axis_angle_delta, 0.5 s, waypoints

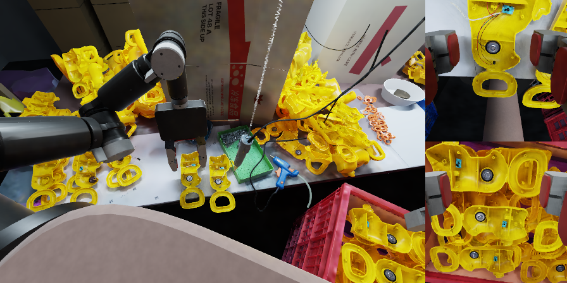R 338 -423 229, 0 0 -100, 0 -100 0, 106. L 354 244 77, -17 -6 -98, 49 -87 -3, 88. Base. Head 22 54. Camera 72 29 691, 55 22 -81, 37 -93 -1

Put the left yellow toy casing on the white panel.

right position: 0.0 0.0 0.0; rotation: -0.46 0.18 0.87 0.1
left position: -0.3 -0.4 -0.8; rotation: -0.86 0.50 0.13 0.1; gripper: 9.5
base: 0.0 0.0 0.0
